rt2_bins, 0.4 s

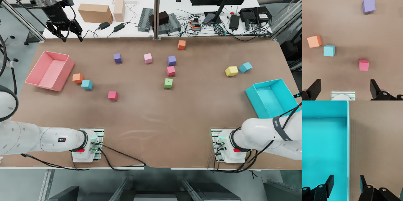R 291 -1012 137, -2 9 -100, 19 -98 -9, 53. L 511 463 440, -17 -1 -98, 1 -100 1, 88. Camera -9 32 938, 32 2 -95, 0 -100 -2

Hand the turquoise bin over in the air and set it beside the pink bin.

0 129 130 113 128 128 128 102 128 128 128 128 128 128 0
